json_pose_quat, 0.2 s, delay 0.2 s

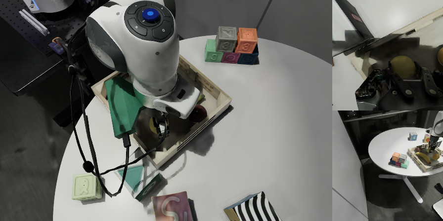R 593 -101 31, 0 0 -100, -84 55 0, 55. Camera 764 -264 571, -30 34 -89, 75 66 0
{"arm": {"position": [0.593, -0.101, 0.031], "rotation": [0.001, -0.475, 0.880, -0.002], "gripper": 0.055}}

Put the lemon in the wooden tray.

{"arm": {"position": [0.592, -0.100, 0.028], "rotation": [0.000, -0.475, 0.880, -0.002], "gripper": 0.087}}
